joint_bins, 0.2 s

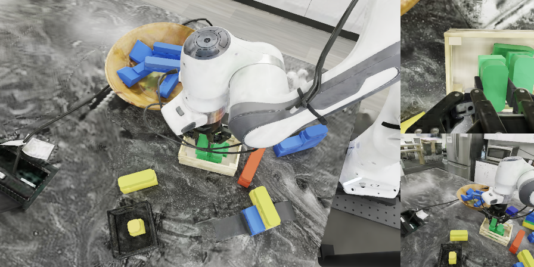R joints 13 -4 5 -137 1 133 -79, 463 148 76, 0 1 -100, -100 -8 0, 30. Camera 385 428 697, 13 -43 -89, -95 -31 1

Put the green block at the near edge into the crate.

128 130 128 127 128 131 128 0
